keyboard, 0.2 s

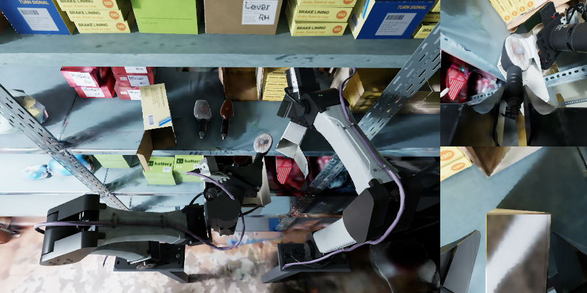R 260 635 490, 36 72 60, 87 -3 -49, 86. L 98 610 313, 31 0 95, 44 -89 -14, 21. Camera 679, 1 85 52, 100 -1 0

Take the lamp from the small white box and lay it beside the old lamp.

R> a3 r16 s7 i4 l3 L> a1 r1 w28 i1 q3 j6 x21
